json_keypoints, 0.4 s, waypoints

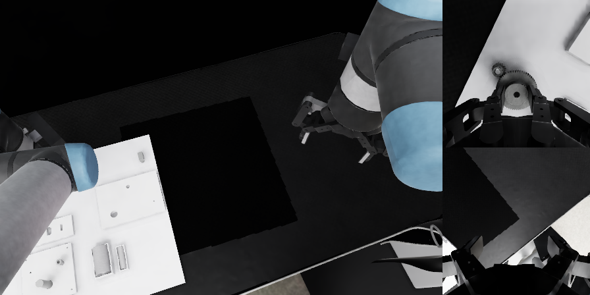R 323 -247 301, -3 0 -100, -66 -76 1, 85. L 547 290 53, 0 0 -100, -88 -48 0, 31. Camera 159 -1 775, 42 -14 -90, -32 -95 0
{"right": {"points": [326.4, -247.0, 421.4, 357.7, -207.0, 300.7, 289.0, -286.2, 302.2]}, "left": {"points": [547.6, 289.7, 172.8, 525.0, 278.0, 52.7, 570.0, 302.3, 52.8]}}

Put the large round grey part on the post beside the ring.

{"right": {"points": [326.4, -247.0, 421.4, 357.7, -207.0, 300.6, 289.0, -286.2, 302.2]}, "left": {"points": [547.9, 289.9, 167.3, 538.6, 285.1, 47.3, 556.4, 295.1, 47.2]}}
